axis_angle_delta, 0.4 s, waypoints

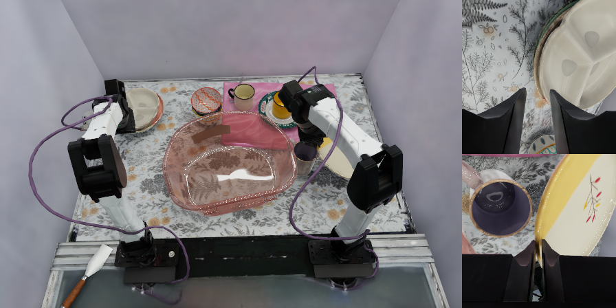R 300 -242 190, 29 -42 -86, -8 -91 41, 4. L 437 405 116, 32 37 -87, 89 18 41, 28. Camera -208 18 982, 51 1 -86, -1 -100 -2

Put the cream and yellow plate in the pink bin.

right position: -2.4 12.4 8.3; rotation: 0.06 -0.09 0.99 34.8; gripper: 0.0
left position: 0.0 0.0 0.0; gripper: 2.7
